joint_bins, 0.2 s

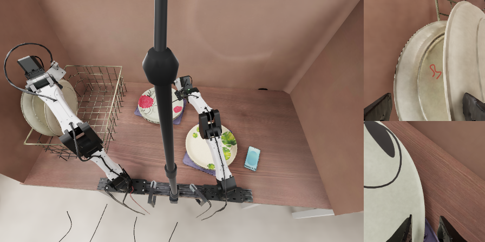R joints 24 152 135 -28 -1 -18, 622 23 78, 64 30 -70, 58 -79 20, 20. L joints 44 105 122 -54 -6 66, 337 624 372, 47 65 -61, -7 -66 -75, 63. Camera -180 -30 964, 54 2 -84, 8 -100 2

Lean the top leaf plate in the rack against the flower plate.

128 128 128 128 128 128 52 132 132 127 144 123 144 184
